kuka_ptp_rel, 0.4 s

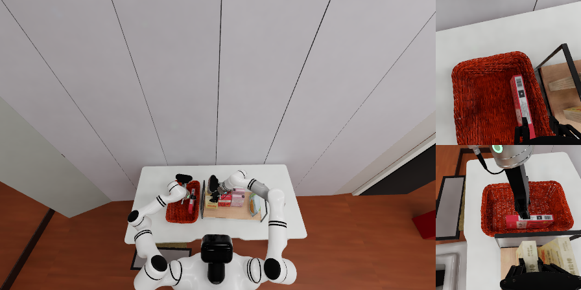R joints 88 82 -154 -59 -57 -58 135, 402 17 218, 3 42 -91, 100 -6 1, 21. L joints -51 -82 -65 -86 -63 84 141, 427 152 167, 28 -13 -95, -22 -97 7, 39. Camera -67 15 1344, 62 -3 -78, -1 -100 3

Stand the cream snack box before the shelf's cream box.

R: PTP_REL {A1 0.03, A2 0.02, A3 -0.04, A4 0.06, A5 -0.03, A6 0.02, A7 -0.02}
R: GRIP(15.1)
L: PTP_REL {A1 -6.71, A2 -5.18, A3 2.57, A4 14.22, A5 1.80, A6 1.79, A7 -2.39}
L: GRIP(40.0)
